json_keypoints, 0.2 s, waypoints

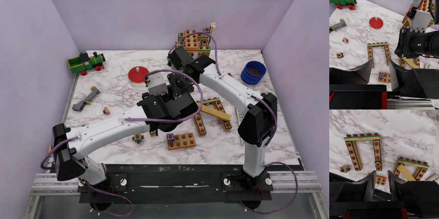R 349 -19 152, 33 23 -92, 40 -91 -9, 37. L 260 63 241, 85 19 -48, 29 -95 14, 50. Camera -107 49 848, 48 -1 -88, -1 -100 0
{"right": {"points": [309.9, -47.0, 261.9, 337.6, 7.0, 154.5, 360.3, -45.0, 149.4]}, "left": {"points": [157.8, 40.0, 298.7, 270.5, 30.3, 245.7, 250.1, 96.2, 236.1]}}

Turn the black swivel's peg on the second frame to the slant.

{"right": {"points": [299.9, -40.4, 257.3, 322.0, 5.8, 145.2, 345.0, -46.1, 142.7]}, "left": {"points": [159.4, 32.0, 263.8, 273.1, 28.8, 211.9, 249.4, 94.0, 203.1]}}
